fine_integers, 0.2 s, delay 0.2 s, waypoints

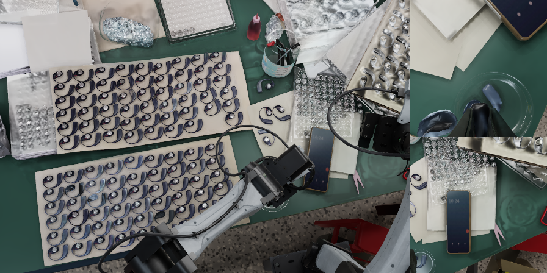R 234 -394 309, 44 -18 -88, -38 -93 0, 98. L 217 -198 83, 16 -34 -93, -91 -41 0, 13. Camera 62 19 1049, 30 -6 -95, -20 -98 0
23446,-39419,30860,29031,-5685,7298,9820,21684,-19795,8264,24384,-15719,4711,1300

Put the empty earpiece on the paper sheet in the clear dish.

23465,-39388,30842,29041,-5663,7289,9820,17634,-19716,5132,24218,-15995,4669,599
